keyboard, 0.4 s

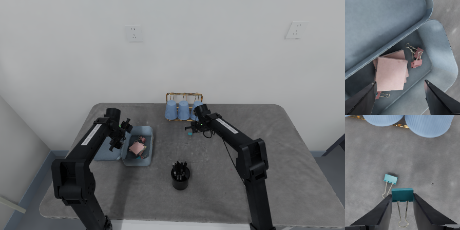R 127 757 642, -15 84 52, 98 5 19, 23. L -254 714 549, 10 90 42, 47 -42 78, 53. Camera 854, -1 71 71, 100 2 0

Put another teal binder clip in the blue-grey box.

R> a102 r20 s32 i5 q11 j2 x23 L> a75 r10 s68 i13 e3 l3
